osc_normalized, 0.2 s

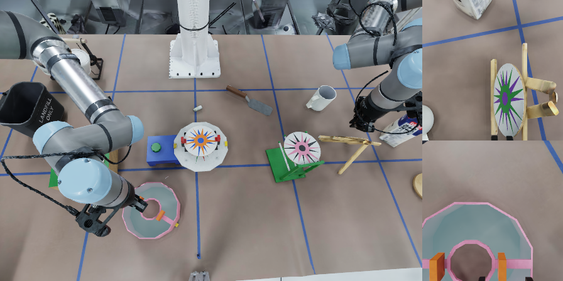R 741 -210 146, -4 -1 -100, -54 -84 3, 46. L 525 563 204, -7 20 -98, 98 -17 -10, 12. Camera 852 -1 823, -41 6 -91, 6 100 4

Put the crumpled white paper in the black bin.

[-0.004, -0.007, 0.000, -0.003, 0.004, -0.003, -0.06, 0.000, 0.000, 0.000, 0.000, 0.000, 0.000, 0.71]
